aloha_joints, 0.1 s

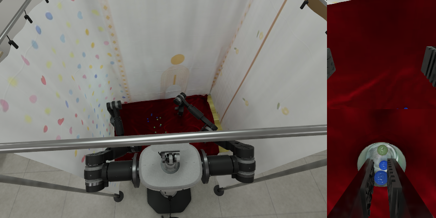R joints -53 103 -133 66 16 -101 145, 591 -149 55, 0 1 -100, 98 -18 0, 12. L joints -115 -108 88 -105 22 128 -79, 490 421 122, 1 0 -100, 100 -4 1, 80. Camera -165 23 1429, 51 -1 -86, -5 -100 -2
[-2.011, -1.883, 1.530, -1.833, 0.381, 2.230, -1.380, 1.00, -0.933, 1.800, -2.313, 1.155, 0.280, -1.764, 2.536, 0.15]

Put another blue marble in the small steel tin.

[-2.016, -1.879, 1.527, -1.827, 0.378, 2.229, -1.380, 1.00, -0.940, 1.795, -2.314, 1.147, 0.277, -1.746, 2.533, 0.08]
